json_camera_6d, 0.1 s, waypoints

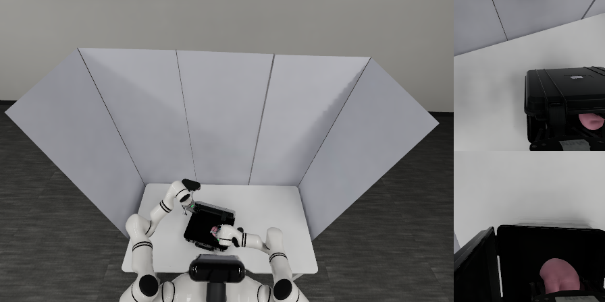R -55 485 1244, -16 30 94, -24 91 -33, 55. L -184 333 1162, 3 49 87, 96 22 -15, 22. Camera 1413, 3 -65 -76
{"right": {"position": [-0.055, 0.485, 1.244], "rotation": [0.957, 0.282, 0.072, -0.244, 0.911, -0.331], "gripper": 0.055}, "left": {"position": [-0.184, 0.333, 1.162], "rotation": [0.269, -0.843, 0.465, 0.963, 0.222, -0.155], "gripper": 0.022}}

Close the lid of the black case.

{"right": {"position": [-0.053, 0.492, 1.264], "rotation": [0.959, 0.273, 0.078, -0.234, 0.915, -0.329], "gripper": 0.052}, "left": {"position": [-0.184, 0.334, 1.162], "rotation": [0.268, -0.844, 0.465, 0.963, 0.221, -0.154], "gripper": 0.000}}
